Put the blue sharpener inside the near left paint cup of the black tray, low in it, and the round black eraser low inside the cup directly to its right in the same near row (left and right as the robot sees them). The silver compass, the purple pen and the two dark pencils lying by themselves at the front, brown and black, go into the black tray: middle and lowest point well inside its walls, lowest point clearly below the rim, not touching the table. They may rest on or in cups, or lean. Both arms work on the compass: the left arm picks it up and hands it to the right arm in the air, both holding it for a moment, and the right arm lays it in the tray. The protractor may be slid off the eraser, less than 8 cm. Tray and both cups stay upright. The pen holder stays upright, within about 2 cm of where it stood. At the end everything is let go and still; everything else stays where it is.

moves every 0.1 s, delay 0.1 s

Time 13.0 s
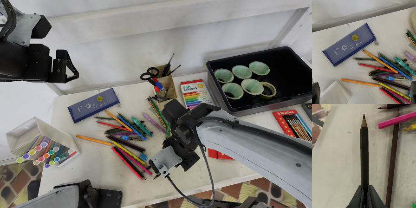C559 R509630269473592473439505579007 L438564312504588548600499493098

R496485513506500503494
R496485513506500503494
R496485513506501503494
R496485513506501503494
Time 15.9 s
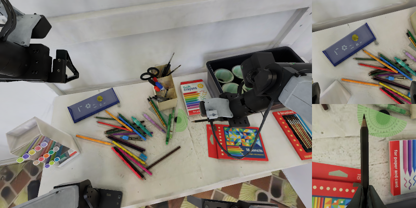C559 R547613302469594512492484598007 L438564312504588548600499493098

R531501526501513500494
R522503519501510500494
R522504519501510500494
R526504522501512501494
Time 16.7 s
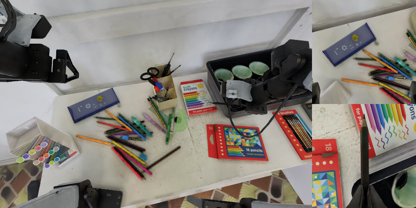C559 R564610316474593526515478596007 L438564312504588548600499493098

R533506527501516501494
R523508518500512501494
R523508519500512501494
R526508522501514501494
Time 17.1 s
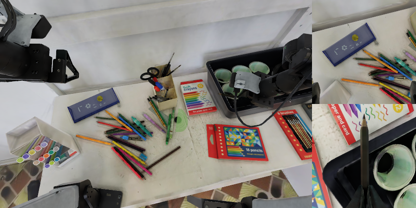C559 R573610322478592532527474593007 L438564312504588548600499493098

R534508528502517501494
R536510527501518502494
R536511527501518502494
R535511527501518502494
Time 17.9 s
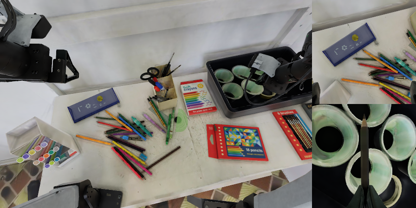C559 R596610340492589546555466576007 L438564312504588548600499493098

R537514525502519503494
R538514526502519503494
R538514525502519503494
R538515525502519502494
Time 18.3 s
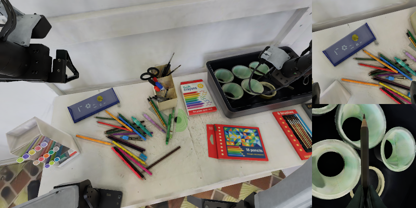C559 R609611349500586551568462563007 L438564312504588548600499493098

R539515524502519502494
R527515516500514502494
R528516515501514502494
R532515517502515502494
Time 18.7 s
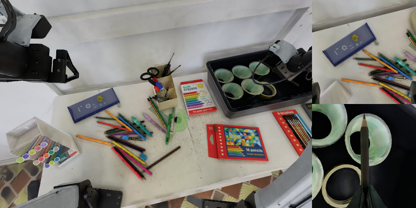C559 R619612355509584553577460551007 L438564312504588548600499493098

R539517520502517502494
R529518514501513503494
R530521509500514503494
R533521508501515503494
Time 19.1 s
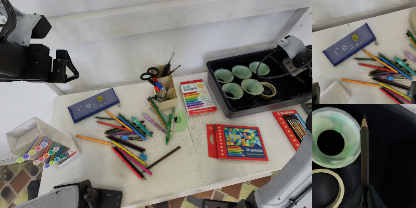C559 R630612361516582555582458538007 L438564312504588548600499493098

R541522508502517502494
R530524504500513503494
R524534503499511503494
R520541505500509502494
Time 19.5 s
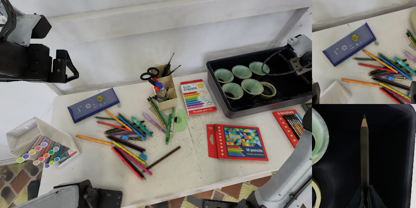C559 R641614363523580555587457526007 L438564312504588548600499493098

R520547506500509502494
R516545502498508503494
R510544500497506504494
R506537502499504502494
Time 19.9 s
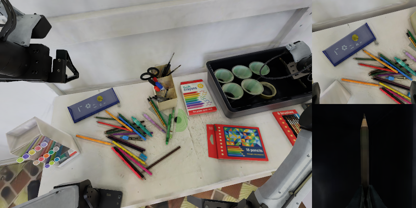C559 R646623364526580554588458519007 L438564312504588548600499493098

R504531504500503501494
R501534500498502502494
R498540497496502504494
R496542495495502505494
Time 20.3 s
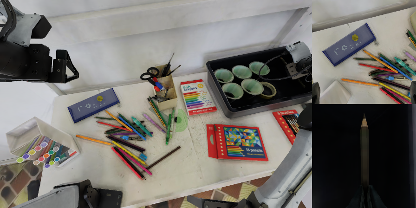C559 R649624367529577557587454516007 L438564312504588548600499493098

R496543495495502505494
R497542496495502504494
R498542497495502504494
R497543497495502505494
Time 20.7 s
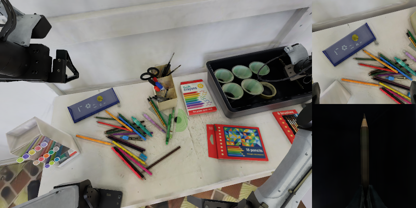C559 R649627367529577557588455516007 L438564312504588548600499493098

R497540498495502504494
R498532498496501503494
R498525499497501503494
R498522499498501502494
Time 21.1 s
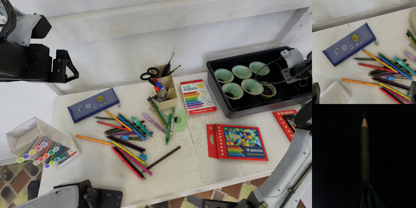C559 R649632367528579554589457517007 L438564312504588548600499493098

R498521500498501502494
R498522499498501502494
R498521498498501502494
R498515498
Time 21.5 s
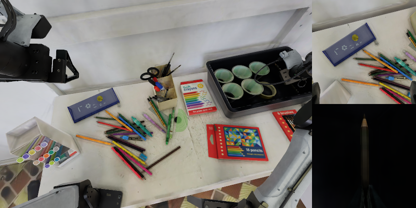C559 R649634367528579554589457517007 L438564312504588548600499493098

R497510498
R497507498
R498505499
R498503499
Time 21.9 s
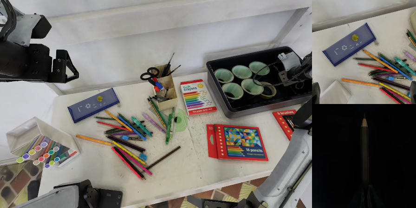C559 R649636366528580553589458517007 L438564312504588548600499493098

R499502500
hold
hold
hold
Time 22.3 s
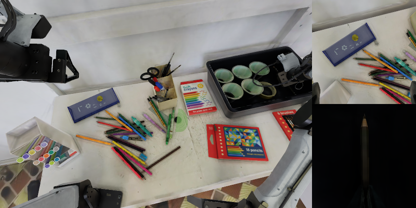C559 R649637366528580553589458517007 L438564312504588548600499493098

R499500501500500500515
R499500501500500501515
R499500500500500501511
hold
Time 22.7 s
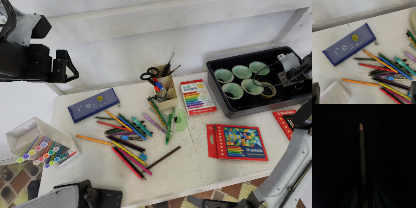C559 R649637366527580553589459517020 L438564312504588548600499493098

R499498501
R500498501
R500489502
R501480504
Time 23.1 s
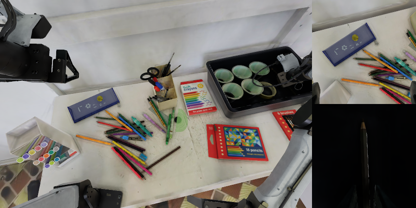C559 R648638366527581552590460517021 L438564312504588548600499493098

R499458501
R497440497503499498500
R487439491503495497500
R480430491506491495500
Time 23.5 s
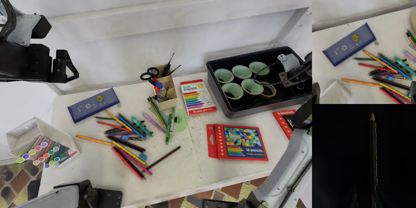C559 R646636362523586546592465519021 L438564312504588548600499493098

R473429488506488494500
R467444485504485495500
R461462484502482497500
R456473484500481498500
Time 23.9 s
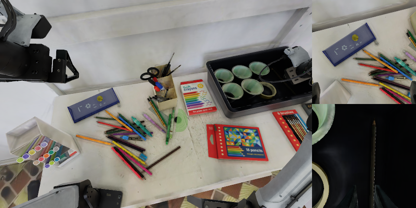C559 R639622356520585549589463526021 L438564312504588548600499493098

R466476491502484498500
R466473491503484497500
R463471487502483497500
R457470484502481497500
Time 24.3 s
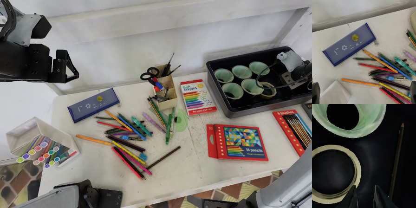C559 R629622350512587547586467540021 L438564312504588548600499493098

R466471491503484497500
R465473489502484498507
R462477484501484498507
R455479480500482499500
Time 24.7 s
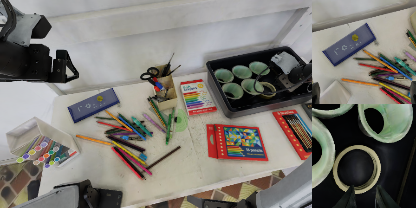C559 R619619345506588547579468552026 L438564312504588548600499493098

R465477487502485498500
R465477487503484498500
R462480483502484499500
R456481479501482499500
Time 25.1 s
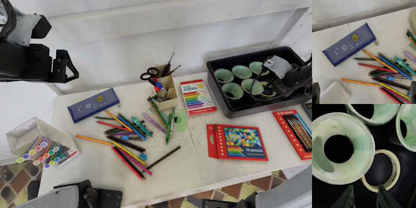C559 R609617339499590544572470562027 L438564312504588548600499493098

R465480486502485499500
R465480486502485499500
R463483482502484499500
R456484478501482499500
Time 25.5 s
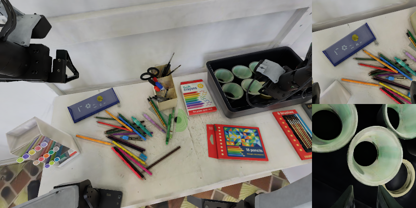C559 R599615333493591541563473572027 L438564312504588548600499493098

R466483484502485499500
R466484484502485499500
R464487481501484500500
R457488476500482500500
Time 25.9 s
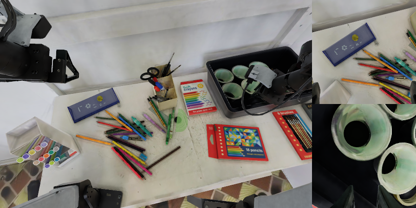C559 R589614328487592537553475581027 L438564312504588548600499493098

R466487484503486500500
R467488483503486500500
R463490479501485501500
R457491475500482501500
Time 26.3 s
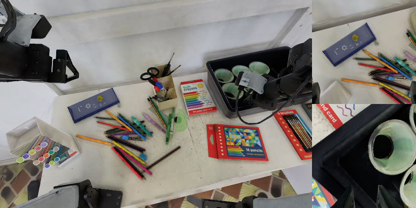C559 R578613321482593532542478588027 L438564312504588548600499493098

R467490482502486500500
R468491482502486500500
R465494479501485501500
R458495475500483501500
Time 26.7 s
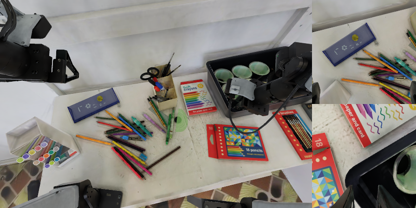C559 R568613315478594526530481593027 L438564312504588548600499493098

R468494481501486501500
R468494480501487501500
R465497478501486502500
R459498473500483502500
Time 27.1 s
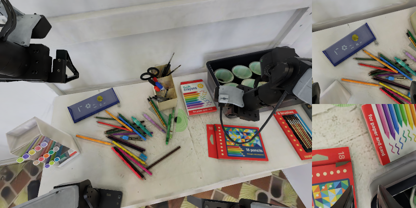C559 R558614309474594520517484597027 L438564312504588548600499493098

R469496480501487502500
R469497480500487502500
R466499478500486502500
R460501473499484502500
